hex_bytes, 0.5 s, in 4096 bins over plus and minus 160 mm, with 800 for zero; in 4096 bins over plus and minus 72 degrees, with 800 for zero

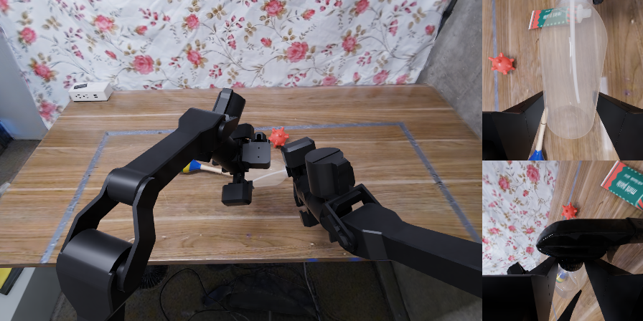R 111 472 412, -18 43 88, 29 88 -37, 28. L 14 513 439, 41 87 28, -6 33 -94, 55. Camera 637, -1 73 69, 100 2 0

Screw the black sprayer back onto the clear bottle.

7A4802834800800800C158047FF800800800800733
